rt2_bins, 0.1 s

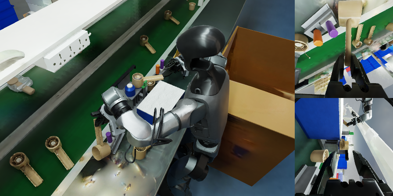R 236 -178 119, 29 96 -3, -2 3 100, 41. L 309 264 155, 48 27 -83, 24 87 43, 12. Camera -78 568 801, 33 -59 -74, -87 -48 0

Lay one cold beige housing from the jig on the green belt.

0 128 128 128 128 128 128 125 136 128 125 138 130 126 255
